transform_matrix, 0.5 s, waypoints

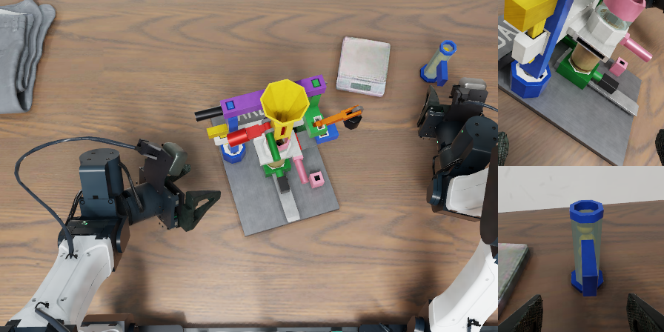R 459 -342 84, 96 -9 -26, -10 -99 -2, 53. L 270 124 118, 44 -77 -46, -66 -63 41, 90. Camera 22 38 925, 33 0 -95, 0 -100 0
right matrix: 0.258 -0.101 0.961 0.459 -0.044 -0.995 -0.092 -0.342 0.965 -0.018 -0.261 0.084; gripper: 0.053
left matrix: 0.607 -0.661 0.440 0.270 -0.122 -0.625 -0.771 0.124 0.785 0.415 -0.460 0.118; gripper: 0.090

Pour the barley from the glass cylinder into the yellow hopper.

right matrix: 0.258 -0.087 0.962 0.467 -0.026 -0.996 -0.083 -0.345 0.966 -0.004 -0.259 0.081; gripper: 0.054
left matrix: 0.607 -0.662 0.439 0.270 -0.121 -0.624 -0.772 0.124 0.786 0.415 -0.459 0.118; gripper: 0.091
